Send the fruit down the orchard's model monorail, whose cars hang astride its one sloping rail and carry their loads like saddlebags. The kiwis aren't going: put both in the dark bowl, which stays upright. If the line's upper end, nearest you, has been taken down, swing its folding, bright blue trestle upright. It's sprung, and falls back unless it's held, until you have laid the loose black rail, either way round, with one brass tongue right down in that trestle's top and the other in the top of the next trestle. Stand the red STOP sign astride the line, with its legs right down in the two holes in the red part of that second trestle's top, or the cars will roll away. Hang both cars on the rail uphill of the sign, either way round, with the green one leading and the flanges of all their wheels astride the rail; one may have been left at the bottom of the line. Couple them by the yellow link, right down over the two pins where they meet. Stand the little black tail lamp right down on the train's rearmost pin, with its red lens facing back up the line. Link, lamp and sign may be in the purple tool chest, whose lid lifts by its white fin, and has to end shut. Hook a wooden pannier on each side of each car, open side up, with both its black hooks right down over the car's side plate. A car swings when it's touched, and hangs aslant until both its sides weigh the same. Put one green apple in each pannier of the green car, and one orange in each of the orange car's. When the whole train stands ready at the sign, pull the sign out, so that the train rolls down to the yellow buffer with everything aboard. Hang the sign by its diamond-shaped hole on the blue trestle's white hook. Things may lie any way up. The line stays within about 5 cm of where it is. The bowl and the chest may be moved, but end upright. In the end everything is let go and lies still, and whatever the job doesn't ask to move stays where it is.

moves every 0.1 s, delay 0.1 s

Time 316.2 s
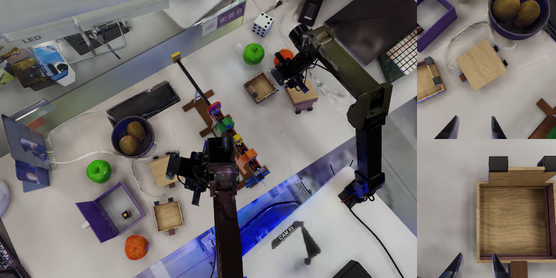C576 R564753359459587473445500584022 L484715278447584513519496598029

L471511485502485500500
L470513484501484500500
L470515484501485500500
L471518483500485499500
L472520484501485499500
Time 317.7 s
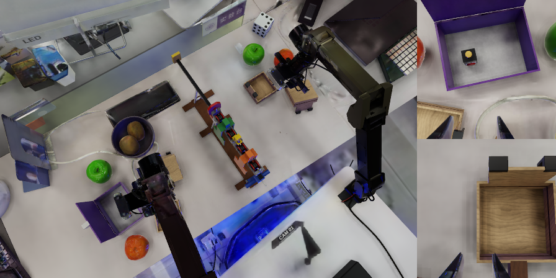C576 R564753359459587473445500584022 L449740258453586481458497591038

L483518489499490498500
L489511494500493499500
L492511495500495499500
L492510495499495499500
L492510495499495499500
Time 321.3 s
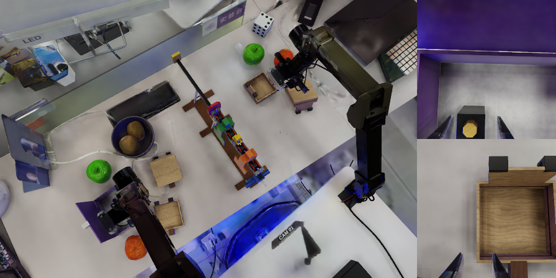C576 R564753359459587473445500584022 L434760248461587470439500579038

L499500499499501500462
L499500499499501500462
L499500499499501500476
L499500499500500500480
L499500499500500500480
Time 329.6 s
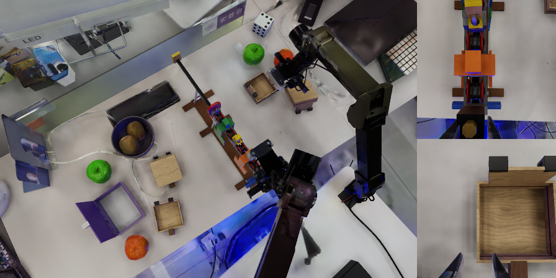C576 R564753359459587473445500584022 L539715282476589538584499554022

L500507501
L500507500
L500505500
L500505500
L500507501
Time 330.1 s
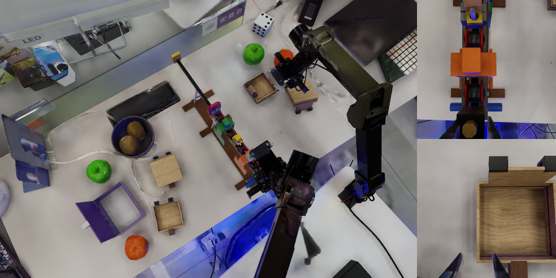C576 R564753359459587473445500584022 L539718282476589538584499554022

L500506501
L500506500
L500509500
L500510500
L500500500500500500490
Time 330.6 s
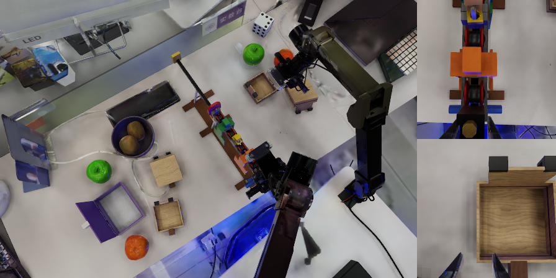C576 R564753359459587473445500584022 L539719282476588540584498555022

hold
hold
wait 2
L499502500
hold
hold
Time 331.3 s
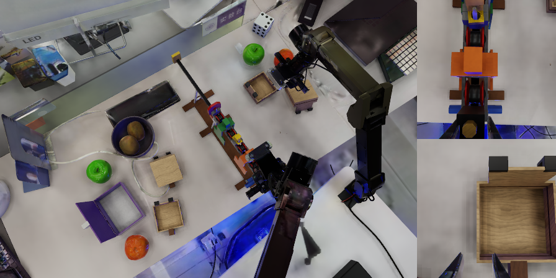C576 R564753359459587473445500584022 L539719282476588540584498555022

hold
R496508497
R493514495
R492514495
R492511497
R494508498
R495506498
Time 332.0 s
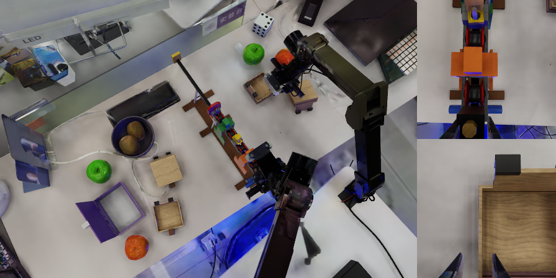C576 R561760356459587472445501583022 L539719282476588540584498555022

R496505498
R497502500
R497502500
R496503498
R495505498
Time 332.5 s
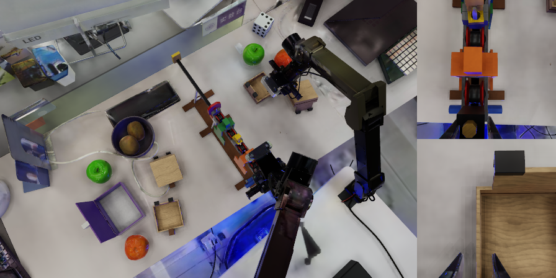C576 R560762356459587473445501584022 L539719282476588540584498555022

R497503499
hold
R499499500500500500479
R499499500500500500479
R499499500500501500492
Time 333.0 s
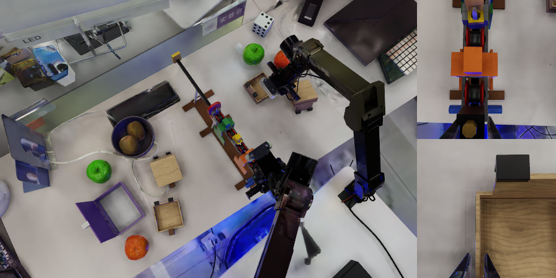C576 R559763355459587473445500583006 L539719282476588540584498555022

hold
hold
hold
hold
hold
hold
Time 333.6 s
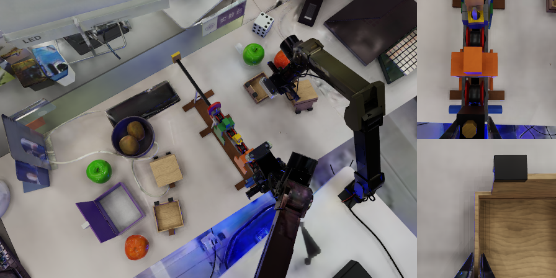C576 R559763355459587473445500584003 L539719282476588540584498555022

hold
R500485498 L500500500500500500514
R500470496 L501500500500500500513
R499473497 L500500500501500500511
R495479486 L498498500
R492485474498499499498 L498496501
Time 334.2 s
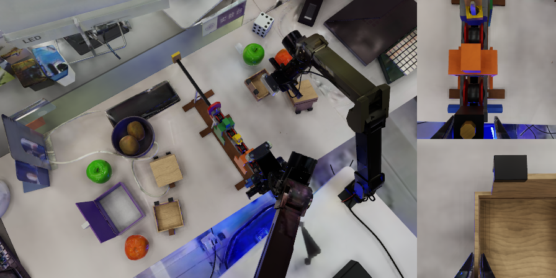C576 R559756354459587474446500584003 L540720282476589539584499554033

R488481470 L498493501
R488483468 L499486497
R488487467499500499498 L501479494
R487488467 L501474491
R490492477 L500480493
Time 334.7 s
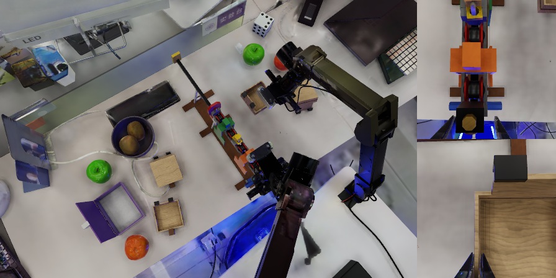C576 R554749338461587470445504583003 L540717281477589539584498554033

R489492478500501500498 L486482493504497499500
R487492475 L474480493507496497500
R485490469500500500498 L469476494509495496500
R483493475 L467478497510496495500
R484498484 L465483498510497495500
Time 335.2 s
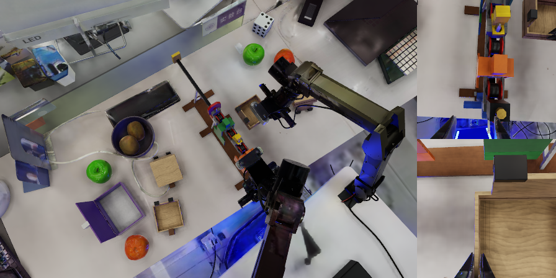C576 R548745324462587469445506583003 L532710277479588544581491558033

R483501488 L464483499511497495500
R489500494 L477486501509498497500
R494499498 L477487500509498496500
R498499502 L471487498509498495500
R499498503 L462483497511496495500
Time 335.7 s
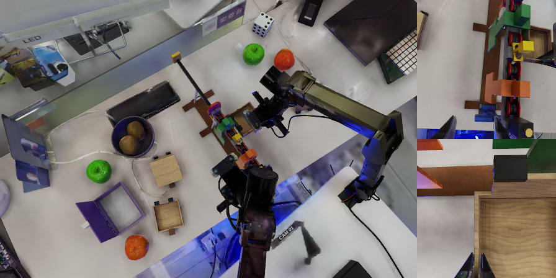C576 R543745319462587469445506583003 L518706276484584552577478560033

R499498503 L477486499509498497500
R499498503 L478489498508498497500
R498498502 L471489495509498496500
R498498502 L462486493512496495500
R499499502 L477487497509498497500
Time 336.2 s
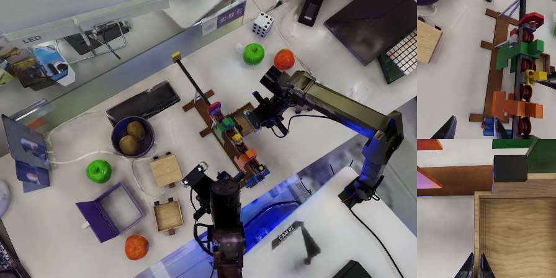C576 R543745319462587469445506584003 L503703273487579560570465562033

R499498502 L478490496509498497500
R498499502 L472492492510498496500
R499499502 L463489489512496495500
R499499502 L477489495510499497500
R499499502 L479491494509499497500
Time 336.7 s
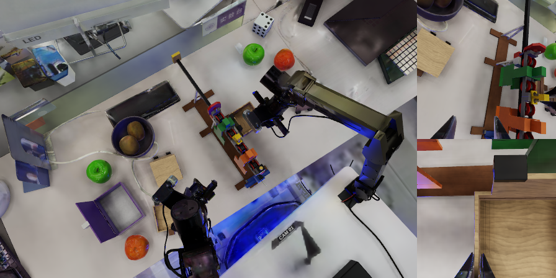C576 R543745319462587469445506584003 L489701269489572568563452561033

R499499502 L473493490510498496500
R499499502 L465493486512496496500
R499499502 L478492493509498498500
L480493492509499498500
L474494488511498497500
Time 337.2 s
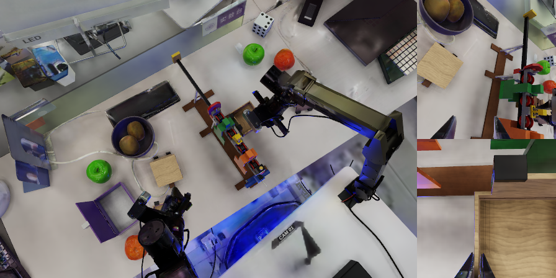C576 R543745319462587470445505584003 L477701264491565575555440558033

L467496484512497496500
L480493491509499498500
L481493491509499498500
L474496487510498497500
L466498483511496496500
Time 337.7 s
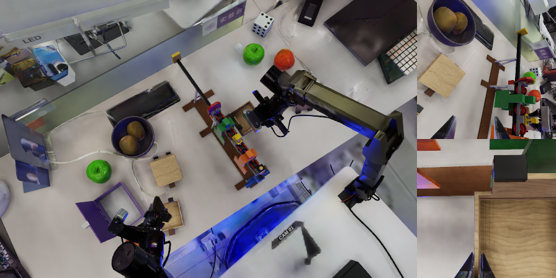C576 R543745320462587470446505584003 L465701257492556583546428553033

L480497490509499498500
L481496490509499498506
L475496487510498497506
L467498483511497496500
L479496490508499497500
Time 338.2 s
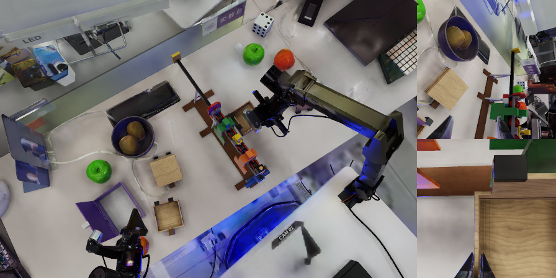C576 R543745320462587470445505584003 L451703250490545589536419546038

L480495490508499497500
L475495486510498497500
L467496482511496496500
L480495489508498498500
L480496489508498497500
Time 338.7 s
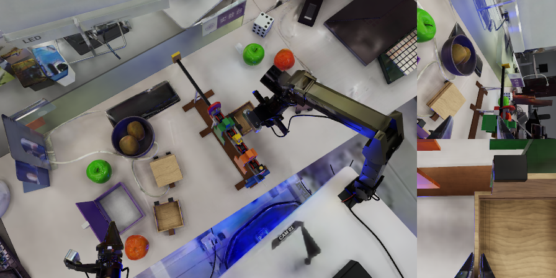C576 R543745320462587470445505584003 L439704243488535593526411537039

L475497486510498496500
L467500482511497495500
L480496489508499498500
L481497490508499498500
L476500488510498496500
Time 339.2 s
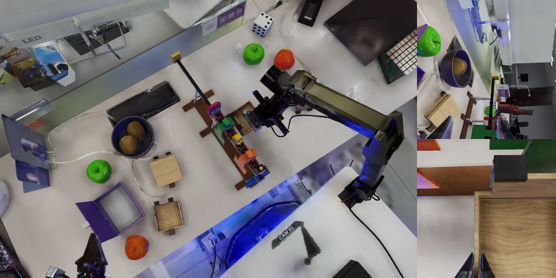C576 R543745320462587470445505584003 L427706236486525596516405527039

L469505484511497495500
L473511487513498494500
L477516490513499493500
L481515493512499494500
L490517499510500496500
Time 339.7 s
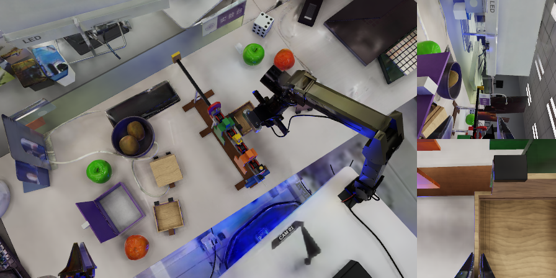C576 R543745320462587470445505584003 L414715230484510598501401510039

L499518504509502498500
L503519506507502498500
L503513505506502499500
L501506503504501500500
L501504503503500501500
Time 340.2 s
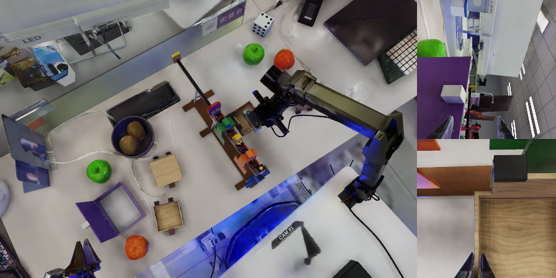C576 R543745320462587470445505584003 L413726231486500599493400499039

L502505503503500501500
L501506503
L500503502503500501500
L499501502
L500501502503499501500
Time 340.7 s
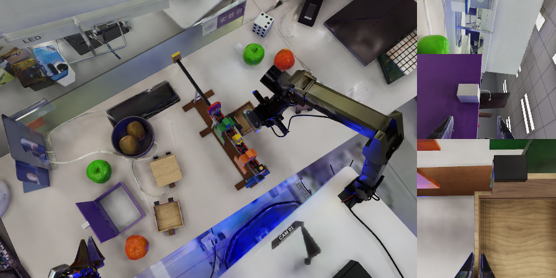C576 R543745320462587470445505584003 L414731233488497599491400496039

L500501502
L499501502502499501500
L498498501
L498496501
L498494500
